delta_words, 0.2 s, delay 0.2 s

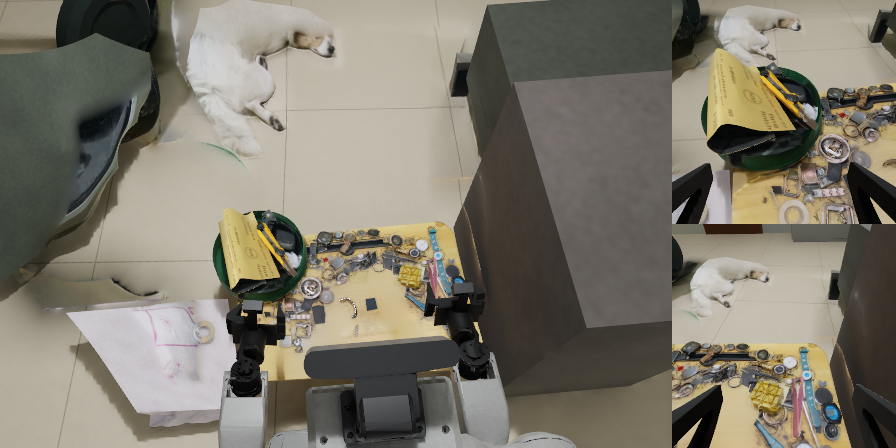R 250 1242 461, -10 33 94, 99 2 10, 89. L -203 1279 422, 3 44 90, 100 4 -5, 89. Camera 1504, -1 89 45, 100 1 0

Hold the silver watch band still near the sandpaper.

L right 41 down 32 away 16 tipnear 6 cw 11 tipleft 3
